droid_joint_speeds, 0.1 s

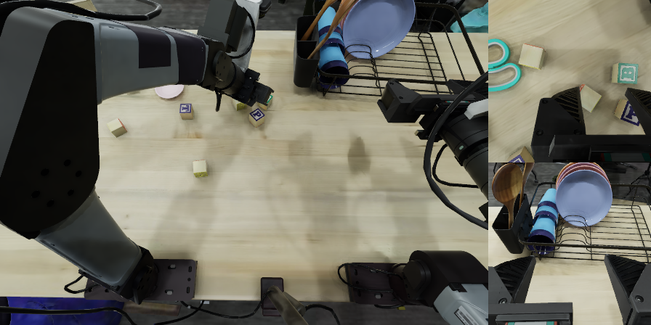R joints 1 35 22 -3 0 0, 309 -244 221, 97 1 -25, 1 -100 0, 92. L joints -22 105 66 -16 6 6, 427 54 63, 49 -31 -81, -51 -86 2, 64. Camera 20 56 526, 41 1 -91, 2 -100 0

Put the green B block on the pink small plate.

[0.00, 0.00, 0.00, 0.00, 0.00, 0.00, 0.01, -0.11, 0.04, 0.00, 0.04, -0.03, -0.03, 0.32]
